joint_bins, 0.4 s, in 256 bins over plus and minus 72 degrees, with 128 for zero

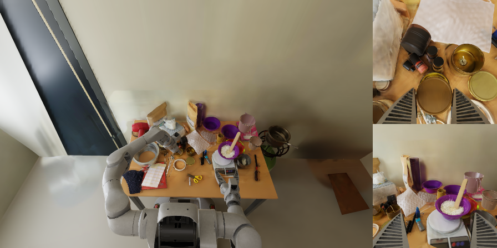R joints -143 4 9 -166 5 -25 7, 355 -263 237, 93 0 -37, 0 -100 0, 119. L joints 4 32 75 -80 -84 68 15, 597 59 62, 27 -22 -94, -64 -77 0, 66. Camera -124 -30 1293, 63 2 -78, 2 -100 0

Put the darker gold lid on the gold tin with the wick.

128 128 128 128 128 128 128 252 122 126 139 132 124 121 126 131
